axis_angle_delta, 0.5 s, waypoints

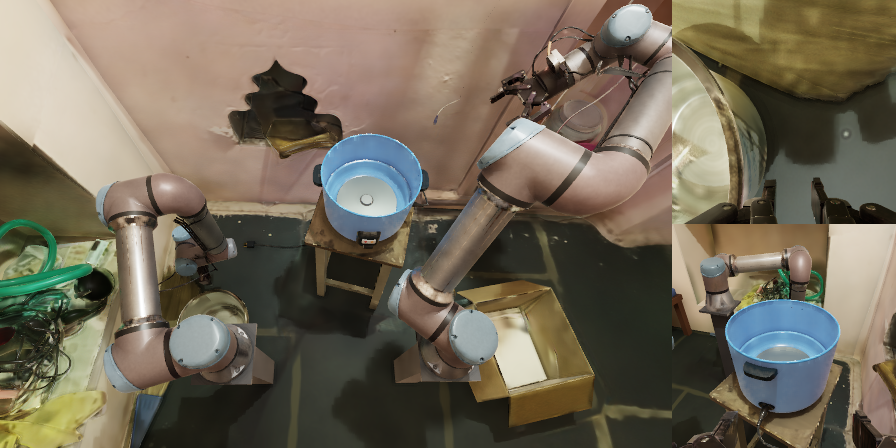R 557 -441 349, -20 78 -59, 97 25 0, 87. L 374 554 -460, -28 -7 -96, 93 24 -29, 30. Camera -141 18 1049, 46 -2 -89, -2 -100 1

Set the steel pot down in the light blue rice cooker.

right position: 0.0 0.0 0.0; rotation: 0.06 -0.97 0.24 0.1; gripper: 8.8
left position: -5.7 -0.8 -0.7; gripper: 3.7
